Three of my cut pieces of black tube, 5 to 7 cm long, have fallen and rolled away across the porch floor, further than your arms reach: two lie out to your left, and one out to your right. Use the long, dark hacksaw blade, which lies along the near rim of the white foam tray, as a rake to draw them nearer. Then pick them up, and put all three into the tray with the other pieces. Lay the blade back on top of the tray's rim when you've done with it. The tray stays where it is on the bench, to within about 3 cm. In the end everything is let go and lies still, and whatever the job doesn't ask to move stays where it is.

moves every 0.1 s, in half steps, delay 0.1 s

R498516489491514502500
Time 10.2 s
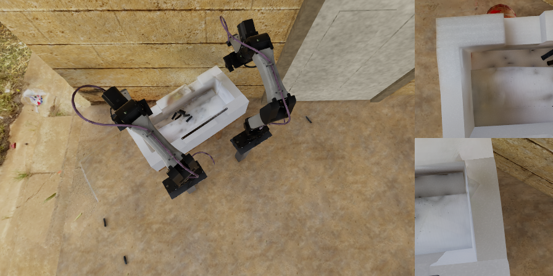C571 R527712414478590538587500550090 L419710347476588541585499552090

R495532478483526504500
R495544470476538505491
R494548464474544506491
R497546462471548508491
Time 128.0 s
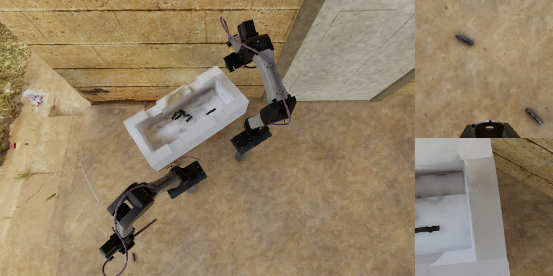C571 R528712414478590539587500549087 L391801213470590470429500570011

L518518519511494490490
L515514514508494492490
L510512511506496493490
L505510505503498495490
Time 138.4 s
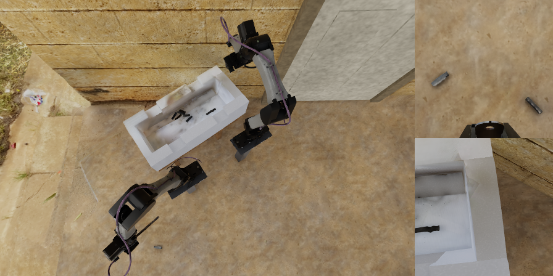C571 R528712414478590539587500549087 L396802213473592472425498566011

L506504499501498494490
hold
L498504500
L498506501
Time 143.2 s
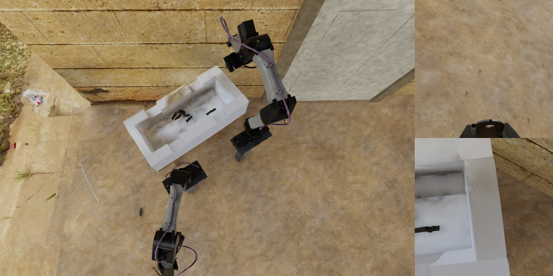C571 R528712414478590539587500549087 L437837165472542414409460509011

L503480497
L503480495
L503480495
L503480495
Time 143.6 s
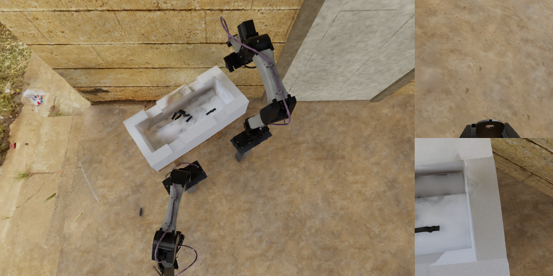C571 R528712414478590539587500549087 L437837166472543414409460509011

L502480492
L502480490
L502484490
L503490495
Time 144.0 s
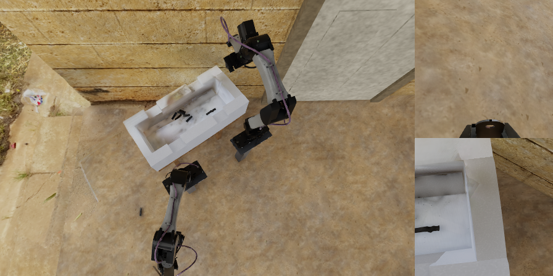C571 R528712414478590539587500549087 L437835165472543414409460509011

L502498499
hold
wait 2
L503504513502500500490
L504508528506500499490
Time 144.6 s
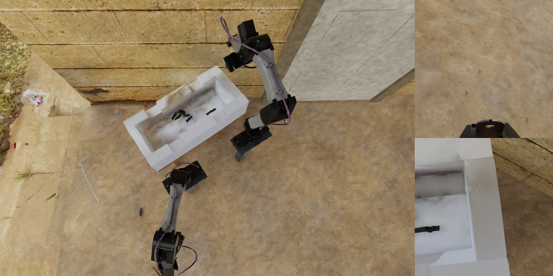C571 R528712414478590539587500549087 L437835165473543414409460509011

L505512538508500500490
L501508537506500499490
L501502531504500501490
L500506535508500500490
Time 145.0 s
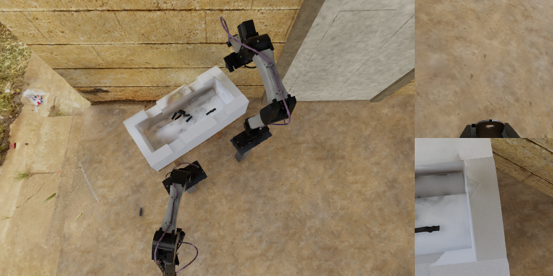C571 R528712414478590539587500549087 L439837172474547416409460506011

L499510539508500500490
L498512543510500500490
L499516547510500500490
L500516551513502499490
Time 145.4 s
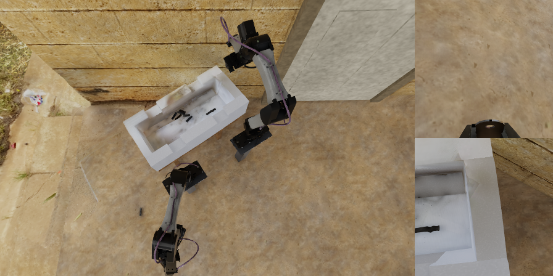C571 R528712414478590539587500549087 L440838178475550417408460504011

L500518560515502499490
L499520566516502500490
L499520572516502500491
L498520576517502498491
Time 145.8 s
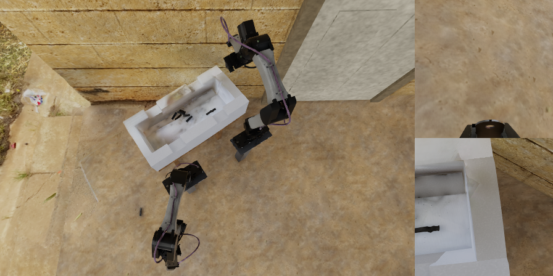C571 R528712414478590539587500549087 L442838185475554420408460501011

L494494558515504499491
L491466539513504499491
L469446527512514495491
L446434520509522488490
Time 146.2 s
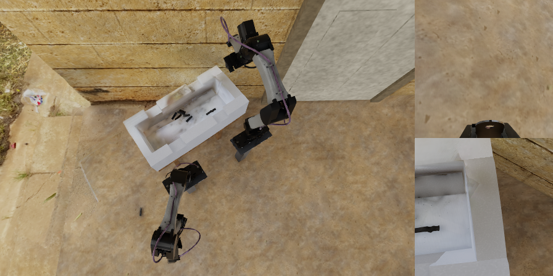C571 R528712414478590539587500549087 L442833193476560424408461499011

L423450529510532482490
L417476546516538475490
L443506548518530477490
L450514554523528475490
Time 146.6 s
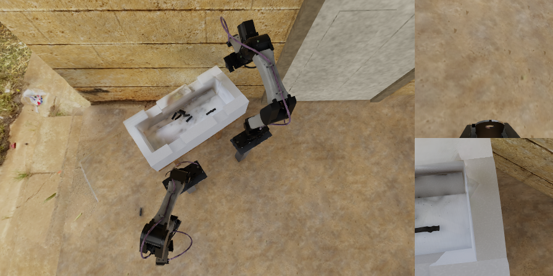C571 R528712414478590539587500549087 L429822196467563429406469516011

L446510555521530472490
L456504545518524477490
L444498546516530477490
L444502552521532474490
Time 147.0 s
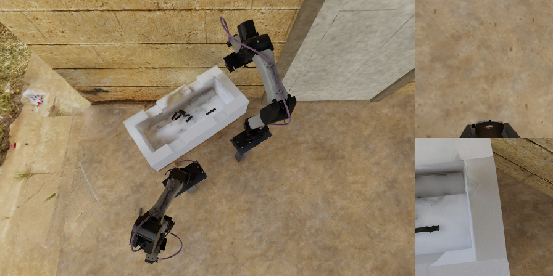C571 R528712414478590539587500549087 L420820200464569437407477527011

L460508548520526476490
L449502550519528474490
L445502551519532472490
L457504543518526476490
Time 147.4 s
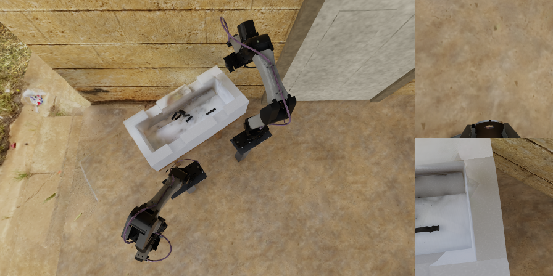C571 R528712414478590539587500549087 L412818205464577447409485540011

L448498545516528475490
L447498549519530472490
L461504544517524473490
L454498545516528475490
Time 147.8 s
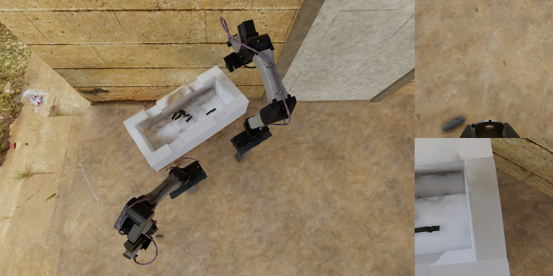C571 R528712414478590539587500549087 L402814210464582456416491553011

L463500545517526473490
L465500545517526473490
L475500535513518480490
L480502534512516482490
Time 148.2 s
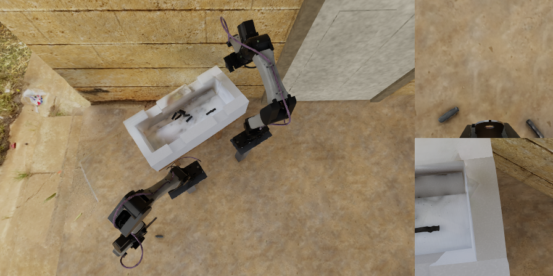C571 R528712414478590539587500549087 L395812214466587463422496563011

L486504532512514482490
L481500526512514484490
L478496524509514488490
L480496522509512488490
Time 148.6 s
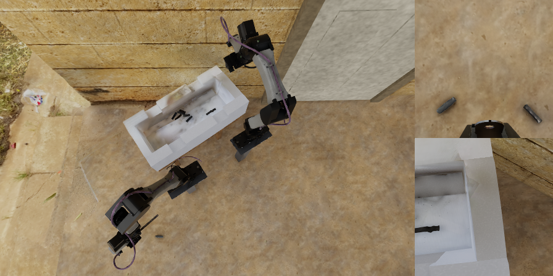C571 R528712414478590539587500549087 L392812216469590469426498567011

L485496521509510490490
L485496519507510489490
L485496519507510489490
L486496517506508491490
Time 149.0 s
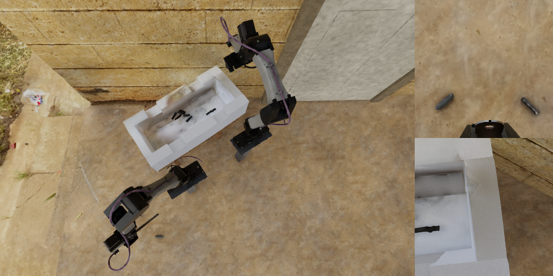C571 R528712414478590539587500549087 L390811218471591472429499570011

L489496514506506493490
L493498511503504495490
L496500509503502497490
L494498509
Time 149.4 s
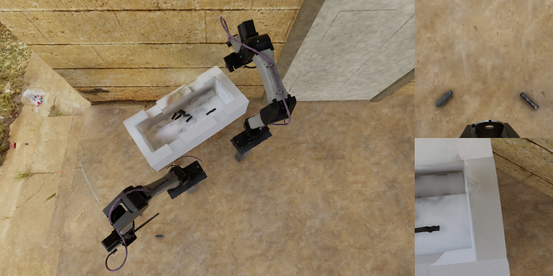C571 R528712414478590539587500549087 L390811219472592473430500572011

L494498509
L494498509
L494498507
L496498501
L498498500
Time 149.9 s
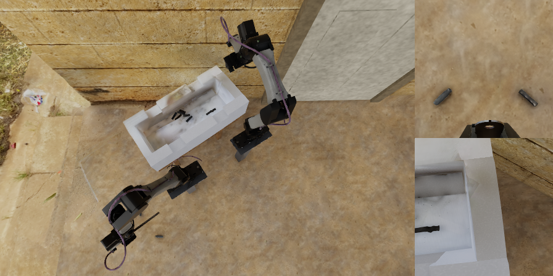C571 R528712414478590539587500549087 L389811220473593474431500573011

hold
hold
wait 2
L502466535506504491490
L505434573512510482490
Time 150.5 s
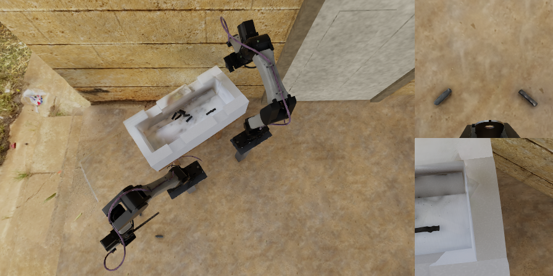C571 R528712414478590539587500549087 L389810220474593475431500573011

L506406602516514475491
L515404619520516470491
L533420627526514461490
L544428628527512455490
